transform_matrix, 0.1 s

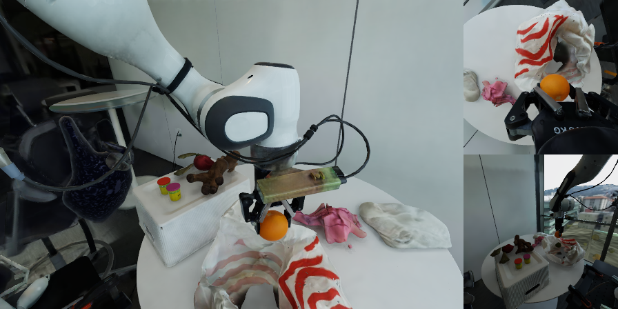R 517 -140 228, -1 0 -100, -86 52 1, 68. Camera 194 -377 605, 61 67 -43, 71 -70 -8
matrix: -0.516 -0.857 -0.013 0.517 -0.857 0.516 -0.003 -0.140 0.010 0.010 -1.000 0.228; gripper: 0.068

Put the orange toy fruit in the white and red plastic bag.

matrix: -0.538 -0.843 0.000 0.490 -0.843 0.538 -0.002 -0.147 0.002 -0.001 -1.000 0.199; gripper: 0.029
